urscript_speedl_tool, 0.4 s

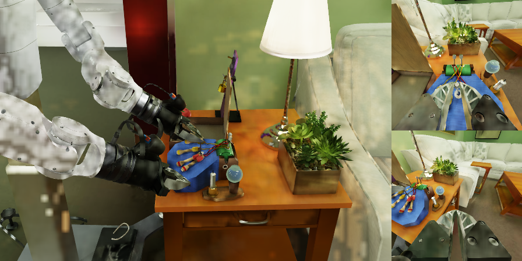R -28 530 696, 78 53 33, 39 0 -92, 7. L 10 565 969, 82 57 7, 5 4 -100, 11. Camera 681, 0 49 87, 100 0 0

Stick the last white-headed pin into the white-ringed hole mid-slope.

speedl(in_tool([0.000, 0.000, 0.000, 0.00, 0.00, 0.00]), a=5) # right
rq_move(239) # right
speedl(in_tool([-0.015, 0.002, 0.009, 0.00, 0.00, 0.00]), a=5) # left
rq_move(255) # left
